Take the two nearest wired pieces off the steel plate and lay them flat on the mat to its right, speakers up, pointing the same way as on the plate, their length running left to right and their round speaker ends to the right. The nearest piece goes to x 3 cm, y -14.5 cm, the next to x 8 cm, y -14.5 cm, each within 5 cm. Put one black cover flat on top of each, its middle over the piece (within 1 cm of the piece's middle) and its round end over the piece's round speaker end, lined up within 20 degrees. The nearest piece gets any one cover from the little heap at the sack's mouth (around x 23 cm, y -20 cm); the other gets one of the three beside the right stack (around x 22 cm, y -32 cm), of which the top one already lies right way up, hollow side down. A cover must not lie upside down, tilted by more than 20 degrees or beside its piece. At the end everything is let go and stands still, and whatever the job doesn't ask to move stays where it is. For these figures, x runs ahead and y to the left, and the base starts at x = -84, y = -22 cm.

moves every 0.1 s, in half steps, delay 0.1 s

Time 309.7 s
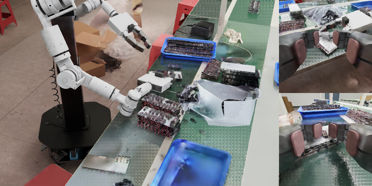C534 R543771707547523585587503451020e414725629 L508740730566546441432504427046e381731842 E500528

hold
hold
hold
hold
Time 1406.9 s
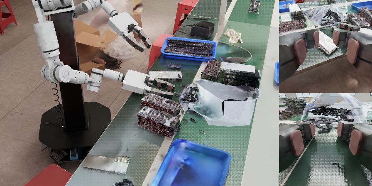C534 R544777665596520480478504402073e386725633 L508739730566546441432504426047e379726843 E500528

hold
hold
hold
hold
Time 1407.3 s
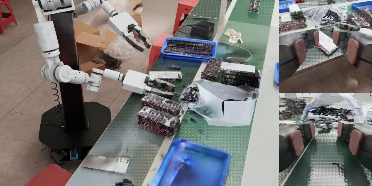C534 R544777665596520480478504402073e386725633 L508739730566546441432504426047e379726843 E500528

hold
hold
hold
hold
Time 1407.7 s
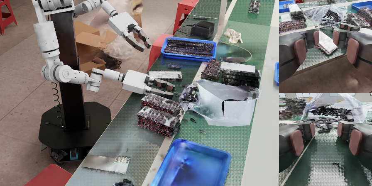C534 R544777665596520480478504402073e386725633 L508739730566546441432504426047e379726843 E500528

hold
hold
hold
hold
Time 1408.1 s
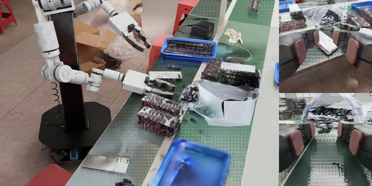C534 R544777665596520480478504402073e386725633 L508739730566546441432504426046e379726843 E500528

hold
hold
hold
hold
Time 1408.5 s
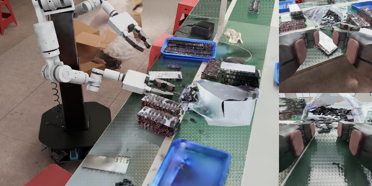C534 R544777665596520480478504402073e386725633 L508739730566546441432504426046e379726843 E500528

hold
hold
hold
hold
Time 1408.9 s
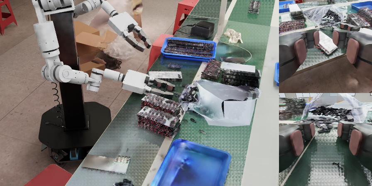C534 R544777665596520480478504402073e386725633 L508739730566546441432504426047e379726843 E500528

hold
hold
hold
hold
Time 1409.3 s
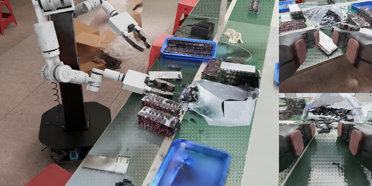C534 R544777665596520480478504402073e386725633 L508739730566546441432504426045e379726843 E500528

hold
hold
hold
hold
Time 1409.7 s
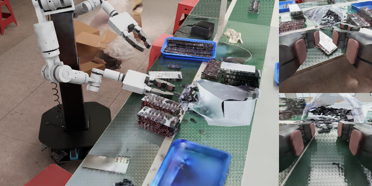C534 R544777665596520480478504402073e386725633 L508739730566546441432504426045e379726843 E500528

hold
hold
hold
hold
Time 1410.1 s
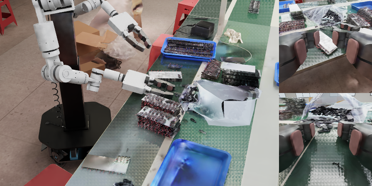C534 R544777665596520480478504402073e386725633 L508739730566546441432504426045e379726843 E500528

hold
hold
hold
hold
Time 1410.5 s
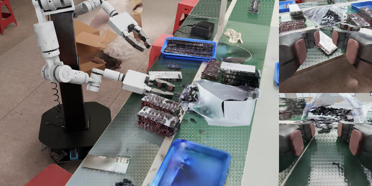C534 R544777665596520480478504402073e386725633 L508739730566546441432504426045e379726843 E500528

hold
hold
hold
hold
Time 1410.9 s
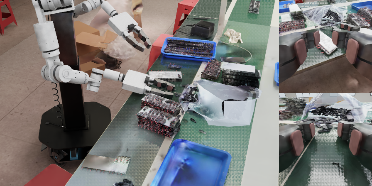C534 R544777665596520480478504402073e386725633 L508739730566546441432504426045e379726843 E500528

hold
hold
hold
hold
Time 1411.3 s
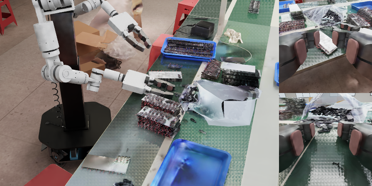C534 R544777665596520480478504402073e386725633 L508739730566546441432504426045e379726843 E500528

hold
hold
hold
hold
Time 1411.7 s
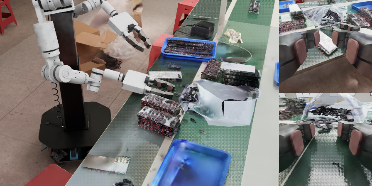C534 R544777665596520480478504402073e386725633 L508739730566546441432504426046e379726843 E500528

hold
hold
hold
hold
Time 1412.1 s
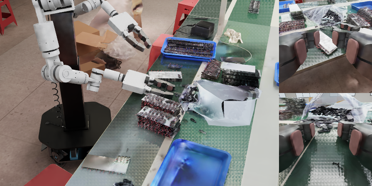C534 R544777665596520480478504402073e386725633 L508739730566546441432504426046e379726843 E500528

hold
hold
hold
hold
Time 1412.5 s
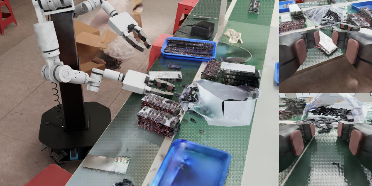C534 R544777665596520480478504402073e386725633 L508739730566546441432504426046e379726843 E500528

hold
hold
hold
hold
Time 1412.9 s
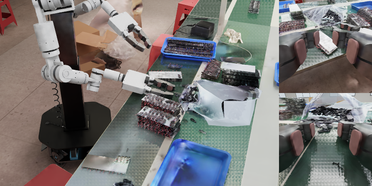C534 R544777665596520480478504402073e386725633 L508739730566546441432504426047e379726843 E500528

hold
hold
hold
hold
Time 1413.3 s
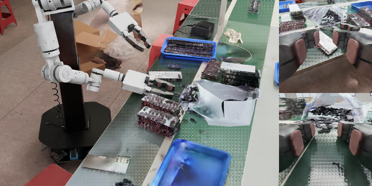C534 R544777665596520480478504402073e386725633 L508739730566546441432504426047e379726843 E500528

hold
hold
hold
hold
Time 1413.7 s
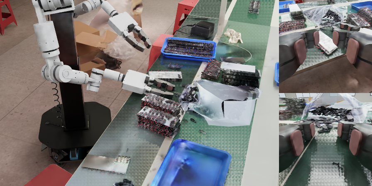C534 R544777665596520480478504402073e386725633 L508739730566546441432504426047e379726843 E500528

hold
hold
hold
hold
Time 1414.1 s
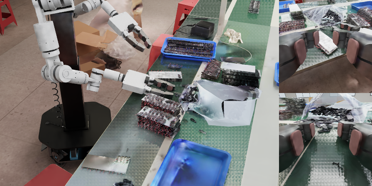C534 R544777665596520480478504402073e386725633 L508739730566546441432504426048e379726843 E500528

hold
hold
hold
hold
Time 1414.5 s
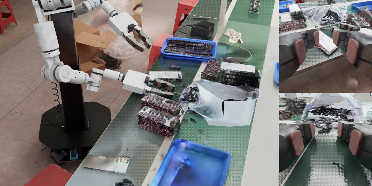C534 R544777665596520480478504402073e386725633 L508739730566546441432504426048e379726843 E500528

hold
hold
hold
hold
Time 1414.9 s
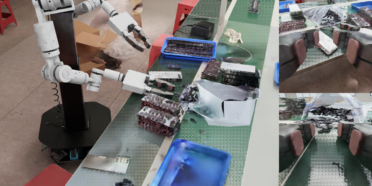C534 R544777665596520480478504402073e386725633 L508739730566546441432504426048e379726843 E500528

hold
hold
hold
hold
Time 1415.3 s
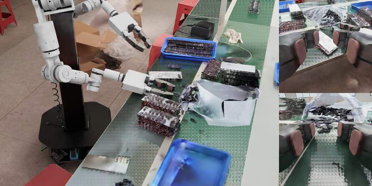C534 R544777665596520480478504402073e386725633 L508739730566546441432504426048e379726843 E500528

hold
hold
hold
hold
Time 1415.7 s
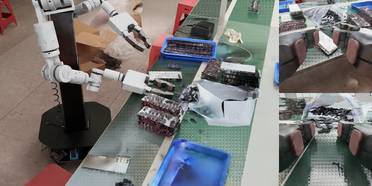C534 R544777665596520480478504402073e386725633 L508739730566546441432504426048e379726843 E500528

hold
hold
hold
hold
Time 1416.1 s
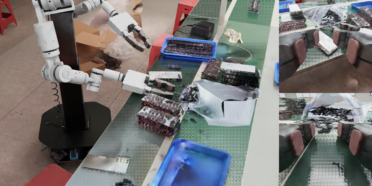C534 R544777665596520480478504402073e386725633 L508739730566546441432504426047e379726843 E500528

hold
hold
hold
hold
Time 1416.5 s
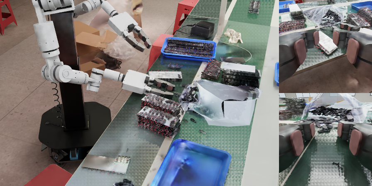C534 R544777666596520480478504402073e386725633 L508739730566546441432504426047e379726843 E500528

hold
hold
hold
hold
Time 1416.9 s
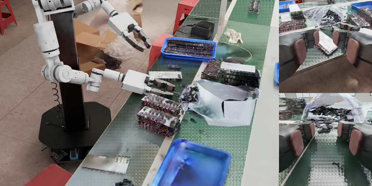C534 R544777666596520480478504402073e386725633 L508739730566546441432504426046e379726843 E500528

hold
hold
hold
hold
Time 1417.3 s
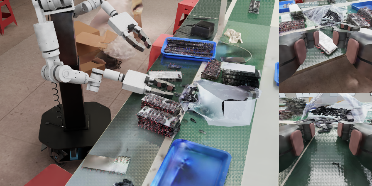C534 R544777666596520480478504402073e386725633 L508739730566546441432504426046e379726843 E500528

hold
hold
hold
hold
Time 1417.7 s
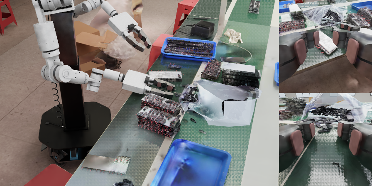C534 R544777666596520480478504402073e386725633 L508739730566546441432504426045e379726843 E500528

hold
hold
hold
hold
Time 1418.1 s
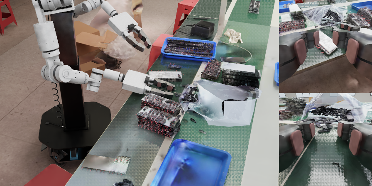C534 R544777666596520480478504402073e386725633 L508739730566546441432504426045e379726843 E500528

hold
hold
hold
hold
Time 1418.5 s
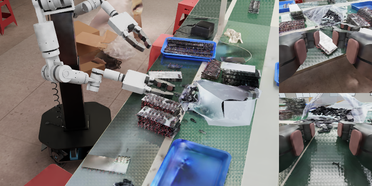C534 R544777666596520480478504402073e386725633 L508739730566546441432504426045e379726843 E500528

hold
hold
hold
hold
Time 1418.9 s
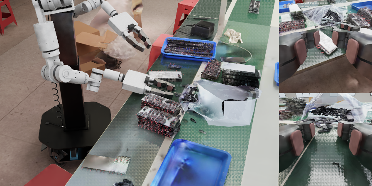C534 R544777666596520480478504402073e386725633 L508739730566546441432504426045e379726843 E500528

hold
R499498496
R495494489
R497490492
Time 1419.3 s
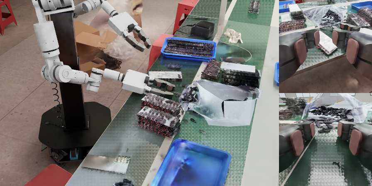C534 R543777666596520480479504402073e385725632 L508739730566546441432504426045e379726843 E500528

R499488496
R497486510500494500494
R495484520500486500494
R493484519500484500500
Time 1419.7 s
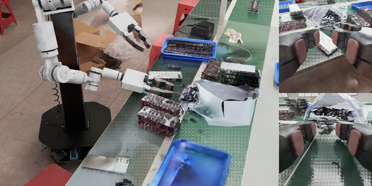C534 R542775667596520483482504402066e384724629 L508739730566546441432504426045e379726843 E500528

R494490515500488500485
R496496514500490500486
R496500514500492502500
R496498512500494502500
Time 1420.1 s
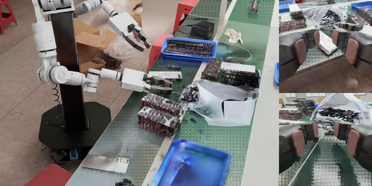C534 R542773670597521492491503400052e383722622 L508739730566546441432504426046e379726843 E500528

R498498512500494500500
R499498510500494500500
R499498510500494500500
R499498508
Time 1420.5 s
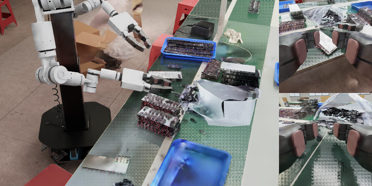C534 R541773673598522496495503400052e382721619 L508739730566546441432504426046e379726843 E500528

R499498506500496500500
R499500508500496500491
R499500504500496500491
R499502506
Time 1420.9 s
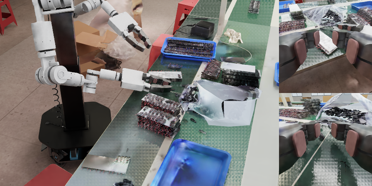C534 R540774674598522499498503400042e383720618 L508739730566546441432504426046e379726843 E500528

R501500504500496500500
R499500506
R500500500500496500500
R501502504
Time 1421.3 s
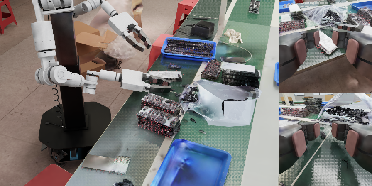C534 R540774675597522501501503400042e383719616 L508739730566546441432504426045e379726843 E500528

R502500502500498500500e498498498
R501500506500496500500
hold
R500500502500498500500
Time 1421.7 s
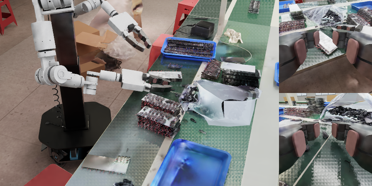C534 R540774677597522504504503400043e383719614 L508739730566546441432504426047e379726843 E500528

R499500506500496500500
R501500504
R499502504500496500500
hold
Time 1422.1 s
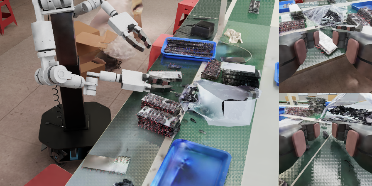C534 R540775677597523506506503400043e384718613 L508739730566546441432504426047e379726843 E500528

hold
hold
hold
hold
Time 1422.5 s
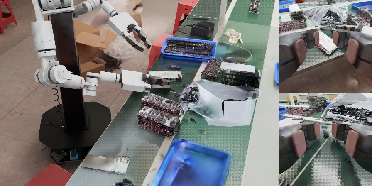C534 R540775677597523507507503400043e384718612 L508739730566546441432504426047e379726843 E500528

hold
hold
hold
hold
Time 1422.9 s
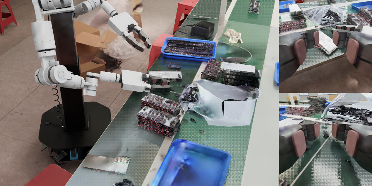C534 R540775677597523507507503400043e384718612 L508739730566546441432504426048e379726843 E500528

hold
hold
hold
hold
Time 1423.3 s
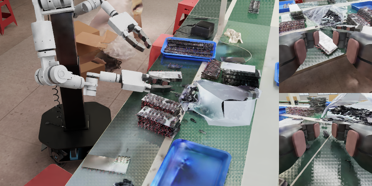C534 R540775677597523507507503400043e384718612 L508739730566546441432504426048e379726843 E500528

hold
hold
hold
hold
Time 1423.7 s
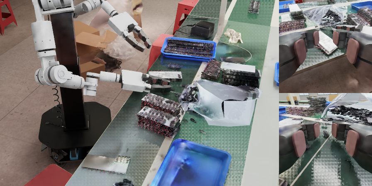C534 R540775677597523507507503400043e384718612 L508739730566546441432504426048e379726843 E500528

hold
hold
hold
hold
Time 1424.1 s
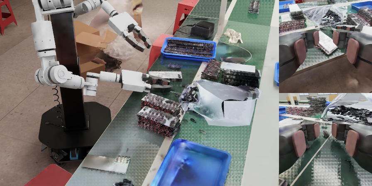C534 R540775677597523507507503400043e384718612 L508739730566546441432504426048e379726843 E500528

hold
hold
hold
hold
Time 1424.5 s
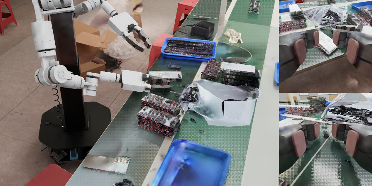C534 R540775677597523507507503400043e384718612 L508739730566546441432504426048e379726843 E500528

hold
hold
hold
hold
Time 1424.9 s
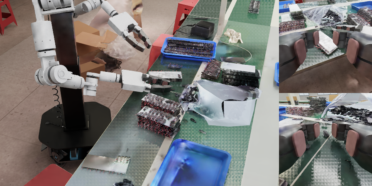C534 R540775677597523507507503400043e384718612 L508739730566546441432504426047e379726843 E500528

hold
hold
hold
hold
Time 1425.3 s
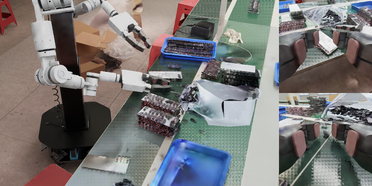C534 R540775677597523507507503400043e384718612 L508739730566546441432504426048e379726843 E500528

hold
hold
hold
hold
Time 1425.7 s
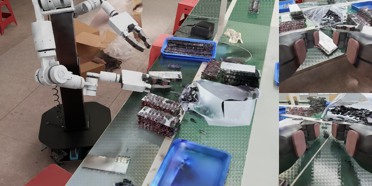C534 R540775678597523507507503400043e384718612 L508739730566546441432504426047e379726843 E500528

hold
hold
hold
hold
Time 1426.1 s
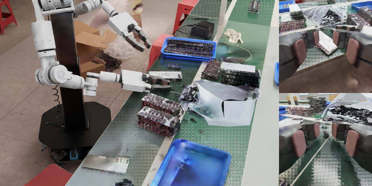C534 R540775677597523507507503400043e384718612 L508739730566546441432504426046e379726843 E500528

hold
hold
hold
hold
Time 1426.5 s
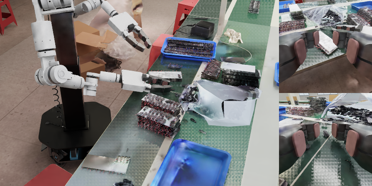C534 R540775677597523507507503400043e384718612 L508739730566546441432504426046e379726843 E500528

hold
hold
hold
hold
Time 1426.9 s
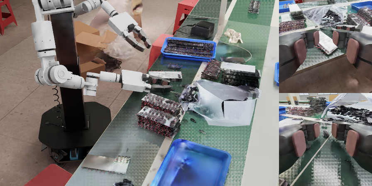C534 R540775677597523507507503400042e384718612 L508739730566546441432504426046e379726843 E500528

hold
hold
hold
hold
